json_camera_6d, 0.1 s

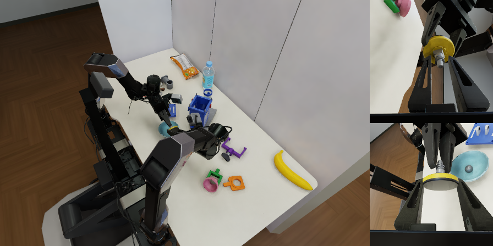R -41 33 859, -66 -33 67, 72 -5 69, 47. L -62 6 879, 47 75 -46, -17 -44 -88, 26. Camera 831, 0 -64 -77
{"right": {"position": [-0.041, 0.033, 0.859], "rotation": [0.193, -0.943, -0.271, 0.724, -0.049, 0.688], "gripper": 0.047}, "left": {"position": [-0.062, 0.006, 0.879], "rotation": [0.866, -0.494, 0.077, -0.172, -0.439, -0.882], "gripper": 0.026}}

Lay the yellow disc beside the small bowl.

{"right": {"position": [-0.041, 0.034, 0.859], "rotation": [0.194, -0.943, -0.270, 0.723, -0.049, 0.689], "gripper": 0.004}, "left": {"position": [-0.061, 0.008, 0.878], "rotation": [0.865, -0.496, 0.078, -0.171, -0.437, -0.883], "gripper": 0.025}}
